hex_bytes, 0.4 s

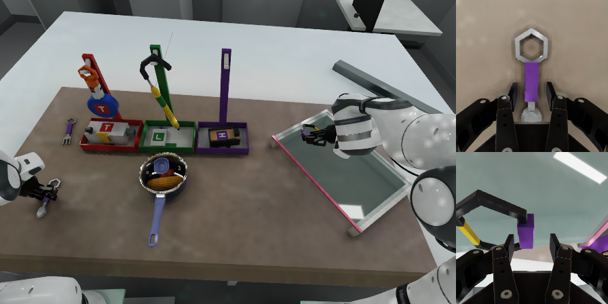R 381 764 626, -40 76 51, -84 -8 -54, 48. L -615 840 359, 0 100 8, 100 0 -1, 45. Camera 851, 4 82 57, 100 -5 0

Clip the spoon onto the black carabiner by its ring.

8017FA81080080080072F7FD8047F68008008007E3
